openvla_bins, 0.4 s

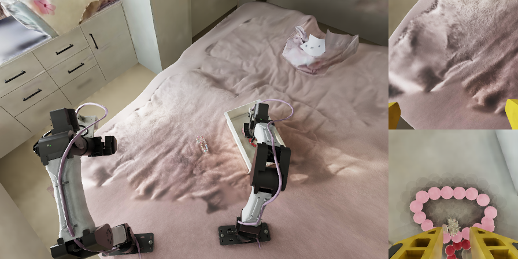R 280 13 1073, 10 10 99, 99 3 -10, 24. L -339 59 771, -4 8 100, 100 -8 4, 94. Camera 979, -2 -54 -84

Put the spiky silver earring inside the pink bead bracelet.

133 139 86 111 112 119 63 128 128 128 128 128 128 255
